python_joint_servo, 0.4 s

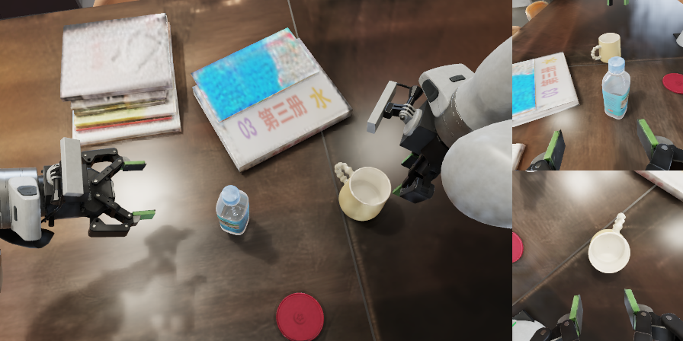R joints 25 -33 -22 -161 -5 131 -47, 346 -248 199, 1 14 -99, 85 -52 -6, 55. L joints -70 -62 94 -160 -1 148 102, 394 182 176, 12 -89 -44, -99 -13 0, 88. Camera 115 36 848, 39 -5 -92, -13 -99 0
right.servo_j([0.436, -0.576, -0.377, -2.809, -0.079, 2.291, -0.823])
right.gripper.move(0.055)
left.servo_j([-1.216, -1.083, 1.633, -2.786, -0.025, 2.589, 1.778])
left.gripper.move(0.088)

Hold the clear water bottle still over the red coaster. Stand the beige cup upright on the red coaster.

right.servo_j([0.514, -0.445, -0.378, -2.788, -0.090, 2.341, -0.909])
right.gripper.move(0.049)
left.servo_j([-1.487, -1.173, 1.838, -2.590, 0.024, 2.417, 1.908])
